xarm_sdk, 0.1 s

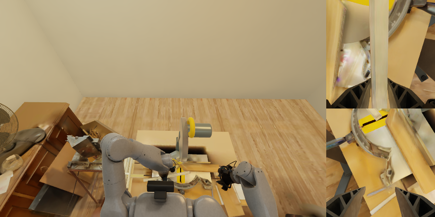R 183 -337 293, 16 31 -94, 88 -47 0, 35. L 216 7 188, -2 3 -100, -98 -20 1, 18. Camera -80 -26 1239, 66 4 -75, 3 -100 -2
right.set_servo_cartesian([183.4, -336.6, 293.3, 179.9, -20.4, 62.1])
right.set_gripper_position(380)
left.set_servo_cartesian([215.6, 6.7, 187.8, 179.2, 1.7, -78.6])
left.set_gripper_position(192)

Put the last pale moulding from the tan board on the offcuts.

right.set_servo_cartesian([183.5, -336.5, 293.5, 179.9, -20.4, 62.2])
right.set_gripper_position(386)
left.set_servo_cartesian([226.0, 35.6, 208.8, 180.2, 2.1, -69.6])
left.set_gripper_position(0)
